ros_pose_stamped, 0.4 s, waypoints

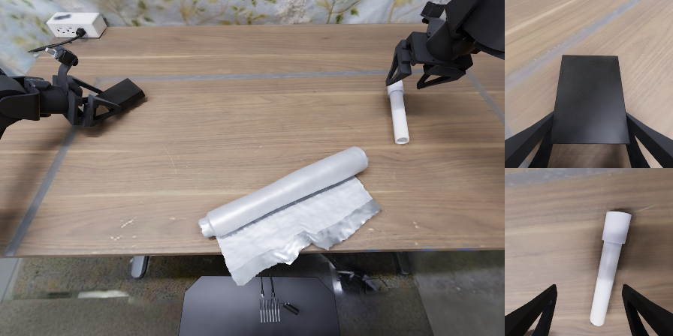R 625 -298 91, 23 6 -97, -4 -100 -7, 67. L 625 377 28, 59 -53 -61, -67 -74 0, 65. Base. Camera 219 25 412, 51 1 -86, 1 -100 0
right_pose: {position: {x: 0.6253, y: -0.2977, z: 0.0907}, orientation: {x: -0.992, y: 0.025, z: -0.117, w: 0.032}}
right_gripper: {position: 0.0666}
left_pose: {position: {x: 0.6246, y: 0.3766, z: 0.0277}, orientation: {x: 0.837, y: -0.325, z: 0.411, w: 0.157}}
left_gripper: {position: 0.0654}
base: {forward: 0.0000, left: 0.0000, turn_left: 0.000}

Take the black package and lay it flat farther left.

right_pose: {position: {x: 0.6273, y: -0.3116, z: 0.0873}, orientation: {x: -0.992, y: 0.070, z: -0.101, w: 0.013}}
left_pose: {position: {x: 0.6243, y: 0.3767, z: 0.0243}, orientation: {x: 0.837, y: -0.325, z: 0.411, w: 0.158}}
left_gripper: {position: 0.0582}
